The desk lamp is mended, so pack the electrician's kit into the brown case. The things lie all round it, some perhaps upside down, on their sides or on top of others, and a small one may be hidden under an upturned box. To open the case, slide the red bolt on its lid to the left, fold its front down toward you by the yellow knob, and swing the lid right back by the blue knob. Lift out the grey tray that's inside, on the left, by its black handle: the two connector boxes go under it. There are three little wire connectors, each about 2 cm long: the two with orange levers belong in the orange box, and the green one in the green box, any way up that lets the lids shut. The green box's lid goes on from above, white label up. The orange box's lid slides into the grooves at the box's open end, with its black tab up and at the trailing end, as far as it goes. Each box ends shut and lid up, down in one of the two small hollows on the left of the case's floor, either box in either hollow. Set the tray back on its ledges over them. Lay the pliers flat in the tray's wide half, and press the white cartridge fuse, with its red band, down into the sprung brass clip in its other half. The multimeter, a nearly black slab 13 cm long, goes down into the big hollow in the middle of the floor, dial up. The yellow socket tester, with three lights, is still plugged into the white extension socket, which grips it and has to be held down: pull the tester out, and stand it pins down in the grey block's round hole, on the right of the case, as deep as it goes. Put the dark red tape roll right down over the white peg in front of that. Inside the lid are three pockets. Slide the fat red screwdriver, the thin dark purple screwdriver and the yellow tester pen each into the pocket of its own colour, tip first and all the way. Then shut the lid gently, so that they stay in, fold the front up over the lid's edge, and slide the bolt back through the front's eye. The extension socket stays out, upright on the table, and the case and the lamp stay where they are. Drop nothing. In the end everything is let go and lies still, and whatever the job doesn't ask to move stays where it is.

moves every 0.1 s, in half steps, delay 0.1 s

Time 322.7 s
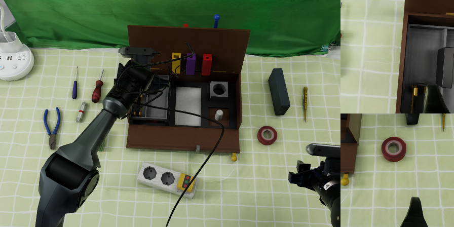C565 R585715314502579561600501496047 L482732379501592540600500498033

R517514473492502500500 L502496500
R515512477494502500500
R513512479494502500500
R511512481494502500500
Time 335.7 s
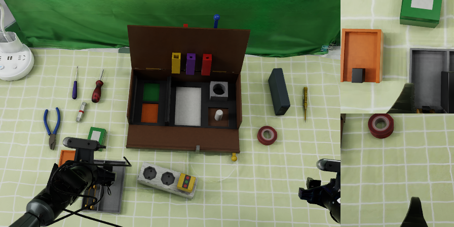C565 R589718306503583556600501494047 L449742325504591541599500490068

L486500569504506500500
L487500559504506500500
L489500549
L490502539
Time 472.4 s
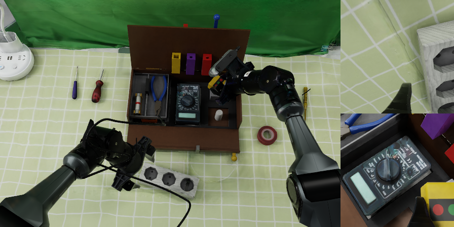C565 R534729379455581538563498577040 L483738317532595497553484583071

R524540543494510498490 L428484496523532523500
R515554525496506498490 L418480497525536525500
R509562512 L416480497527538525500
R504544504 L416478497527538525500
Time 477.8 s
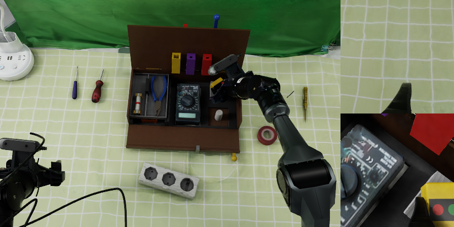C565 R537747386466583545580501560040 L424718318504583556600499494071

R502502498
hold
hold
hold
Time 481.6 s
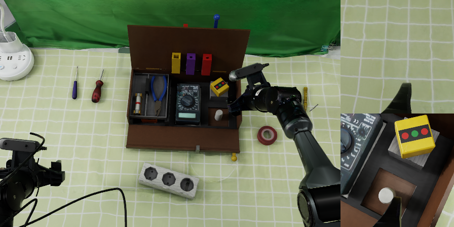C565 R552735368480589542593503537076 L424718318504583556600499494071

R548502457492530496500
R550502457492532496500
R553502451490534497500
R548504455492530496500
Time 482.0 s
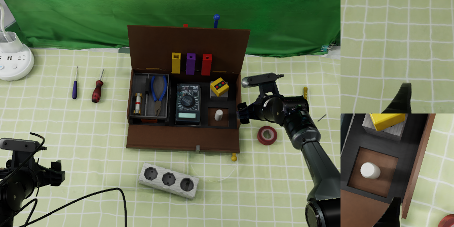C565 R560735361489591540598502522076 L424718318504583556600499494071

R546510457492528498500
R542516460492524498500
R536518464492522498500
R530514470492520498500
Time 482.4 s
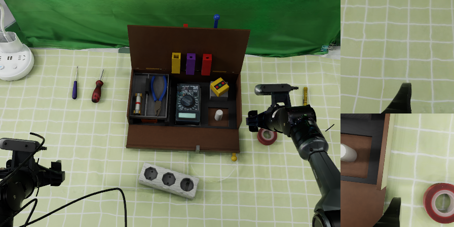C565 R567736353497593537600501506076 L424718318504583556600499494071

R521510481496514498500
R515514487496508498500
R510518491498506498500
R508520494
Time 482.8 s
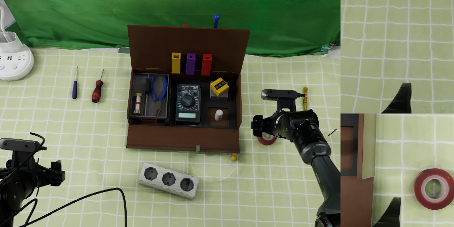C565 R570738349500594534600501498076 L424718318504583556600499494071

R506520498
R506518500500504500500
R506518502
R506518500
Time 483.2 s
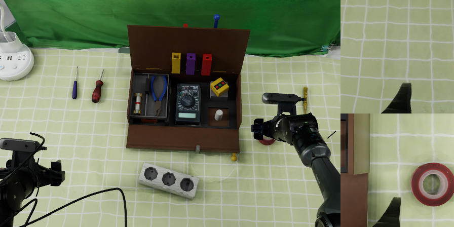C565 R571740348501594533600500496076 L424718318504583556600499494071

R504514502
R502512502
R500510504
R500510504
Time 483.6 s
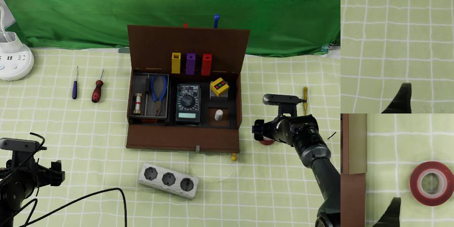C565 R572741348501594534600500495076 L424718318504583556600499494071

R500508504
R500508504
R500508502
R500506502
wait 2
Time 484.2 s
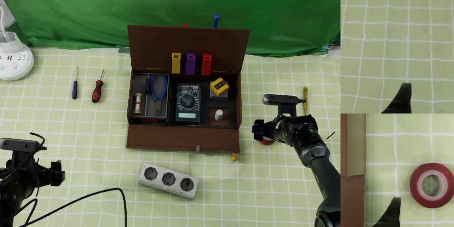C565 R572742348501594534600500495076 L424718318504583556600499494071

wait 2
R500516504
R500534508
R501546510
R501552512
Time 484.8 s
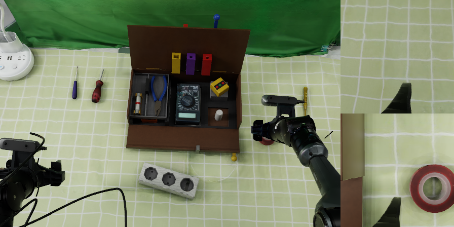C565 R572747349501594533600500495076 L424718318504583556600499494071

R501544512
R501538512
R501534510
R501532510
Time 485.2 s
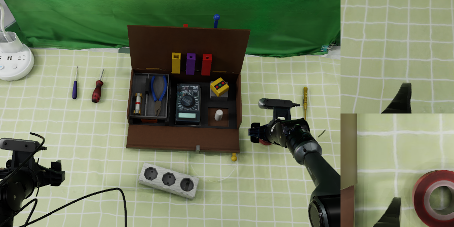C565 R572754351501594533600500496076 L424718318504583556600499494071

R500522506
R500510502
hold
hold
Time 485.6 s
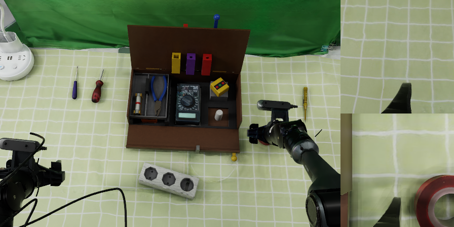C565 R572757351501594533600500495076 L424718318504583556600499494071

R500498500500500500492
R500498500500500500492
R500498500500500500485
R500498500500500500485
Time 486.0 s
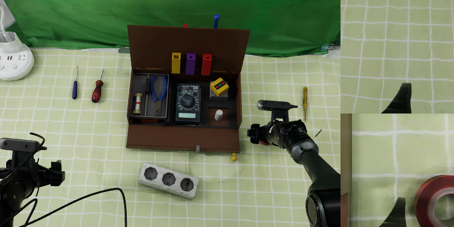C565 R572757351501594533600500495066 L424718318504583556600499494071

R500498500500500500485
R500500500500500500486
R500500500500500500488
R500500500500500500492
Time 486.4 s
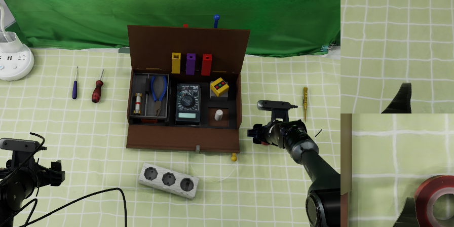C565 R572757351501594533600500495056 L424718318504583556600499494071

R500500500500500500492
R500500500500500500492
hold
R500476500
R500452500
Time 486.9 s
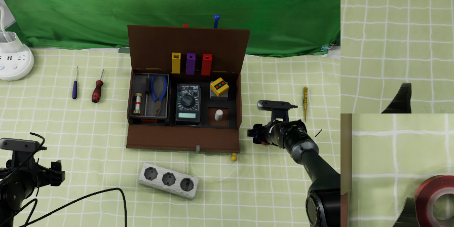C565 R572757351501594533600500495056 L425718318504583556600499494071

R500418500
R500392504
R488376507502502500490
R476370507502504502490
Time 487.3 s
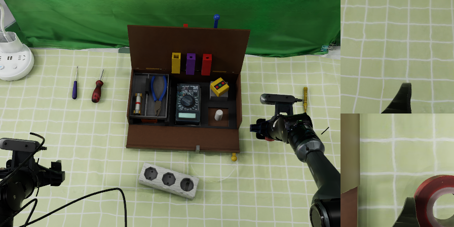C565 R572743352503594533600499495056 L425718318504583556600499494071

R451400513502510504490
R431432520502514504490
R419456525502516504490
R417476529502518502490
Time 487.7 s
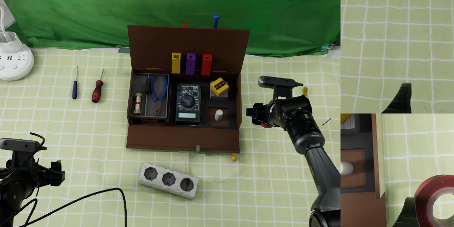C565 R563729356503594535599501488056 L425718318504583556600499494071

R419490529502518502490
R420496531502518502490
R445498519500514502490
R445502519500514500490
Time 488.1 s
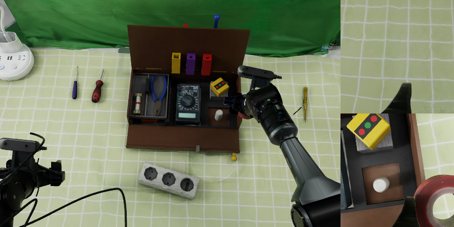C565 R551729360505593536598502480056 L425718318504583556600499494071

R437506524500514500490
R429508528502516500490
R447506519500512500490
R466520510498508500490
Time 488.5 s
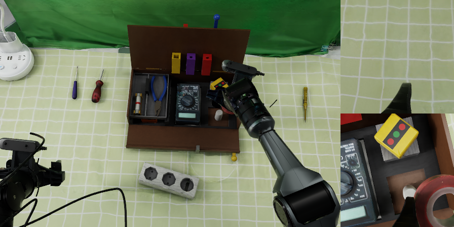C565 R540731365508593536596503471056 L425718318504583556600499494071

R480532505496506498490
R486538507496504498490
R486534507
R488520505
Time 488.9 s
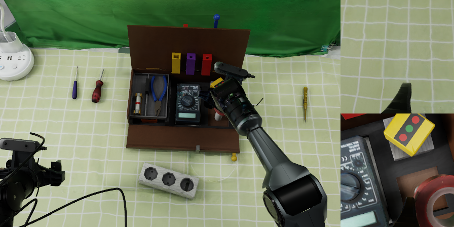C565 R539737365510594532595500468056 L425718318504583556600499494071

R488514505500500500490
R490512505
R492514504
R494512504
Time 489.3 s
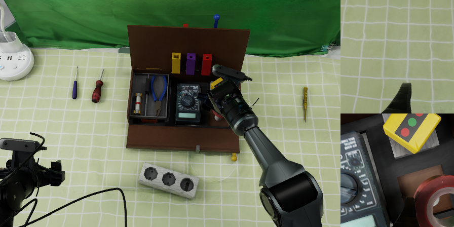C565 R538740366511594531595500468056 L425718318504583556600499494071

R494514504
R494516502
R494514500
R494508500
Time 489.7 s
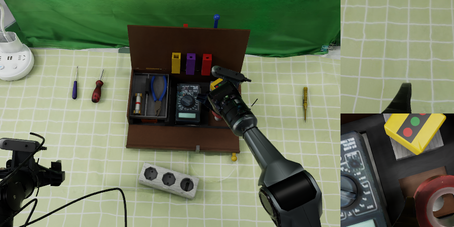C565 R538742366510594532595501468056 L425718318504583556600499494071

R494504500
R494502500
R496500500
R496500500
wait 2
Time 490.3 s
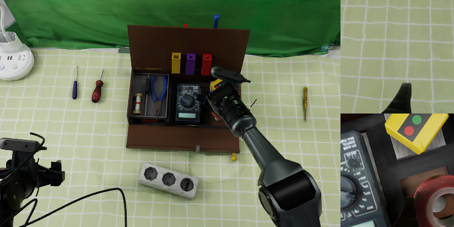C565 R537743366510594532595501468056 L425718318504583556600499494071

hold
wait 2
R498508500498498498490
R496514498
R496514498
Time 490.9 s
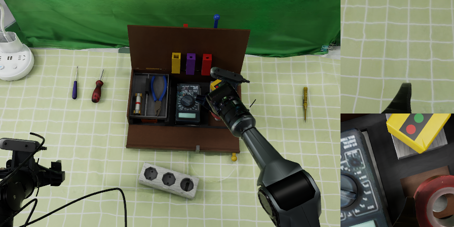C565 R537744366511594532595500468056 L425718318504583556600499494071

R498508500
R500504500
R500504500
R500510500
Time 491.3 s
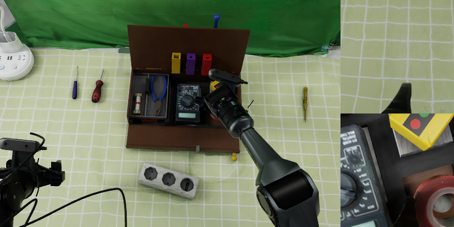C565 R537745366511594532595500469056 L425718318504583556600499494071

R500514500
R500522500
R500528500
R500532502
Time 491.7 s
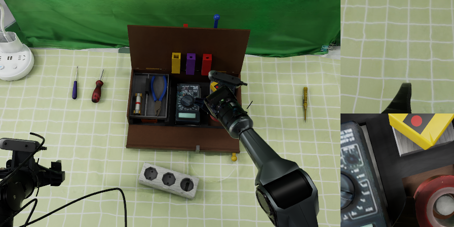C565 R537749366511594532595499469056 L425718318504583556600499494071

R500534502
R500532500
R500532500
R500520500
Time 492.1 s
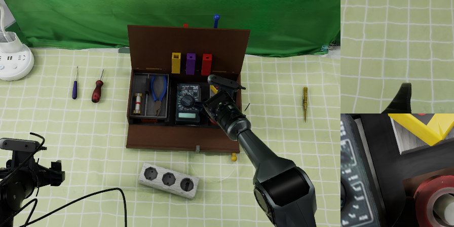C565 R537754366511594531595499469056 L425718318504583556600499494071

R500510500
hold
hold
R500500500500500500514
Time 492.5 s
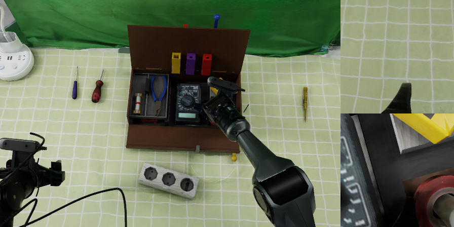C565 R537756366511594532595499469056 L425718318504583556600499494071

R500500500500500500512
R500500500500500500507
hold
hold
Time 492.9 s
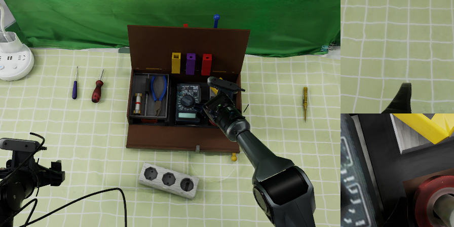C565 R537756366511594532595499469066 L425718318504583556600499494071

hold
R500488496
R498476494
R497454488
R497434482
R497428482
R495428484
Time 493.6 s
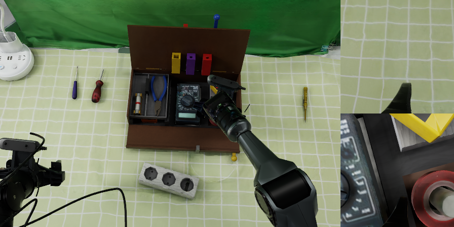C565 R536748364511594532595499469066 L425718318504583556600499494071

R495450488
R496470492
R496484494
R496488496
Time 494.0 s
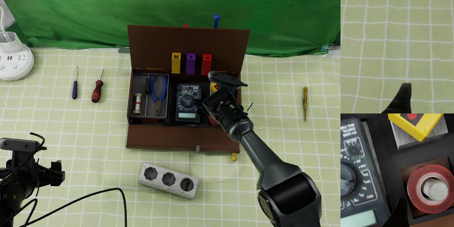C565 R536744363512594532595499469066 L425718318504583556600499494071

R496488496
R498488496
R498490498
R498492500
hold
